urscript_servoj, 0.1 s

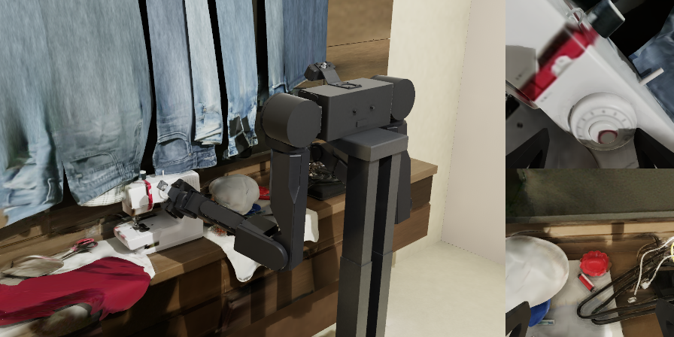R joints 2 6 -3 -113 -6 -1 44, 442 -244 223, 93 -3 -38, -3 -100 0, 99. L joints 1 -1 15 97 46 1 -23, 481 280 197, 99 -3 -14, 8 -70 71, 66. Camera -986 1161 906, 72 -61 -34, -64 -76 0
servoj([0.0290, 0.1068, -0.0462, -1.9722, -0.1067, -0.0244, 0.7625]) # right
rq_move(2) # right
servoj([0.0222, -0.0190, 0.2561, 1.7013, 0.8104, 0.0119, -0.4087]) # left
rq_move(87) # left

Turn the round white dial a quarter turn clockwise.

servoj([0.0464, -0.0248, 0.2448, 1.6955, 0.8016, 0.0124, -0.4141]) # left
rq_move(88) # left
